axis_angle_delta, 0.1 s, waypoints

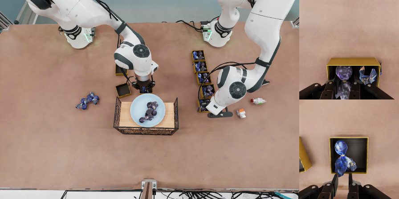R 440 -21 72, 6 -1 -100, -3 100 -1, 23. L 530 384 17, -12 0 -99, 6 -100 -1, 24. Camera 825 29 934, -35 -2 -94, 0 100 -2

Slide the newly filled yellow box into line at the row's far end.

right position: -0.7 -0.2 0.5; rotation: 0.18 0.92 0.36 2.4; gripper: 2.3
left position: -1.5 1.6 0.9; rotation: -0.67 -0.19 -0.72 0.7
